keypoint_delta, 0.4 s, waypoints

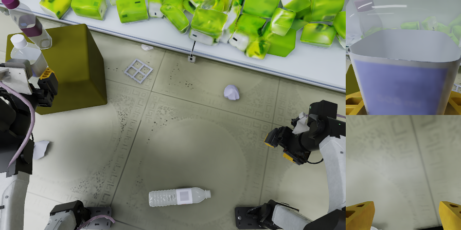R 344 777 160, -21 98 6, 81 21 -55, 63. L -355 541 313, -1 20 98, 99 11 -2, 52. Camera 893, 0 94 34, 100 0 0

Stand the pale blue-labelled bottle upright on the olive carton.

R568544513528519474552491493 L431512568397456507466470482
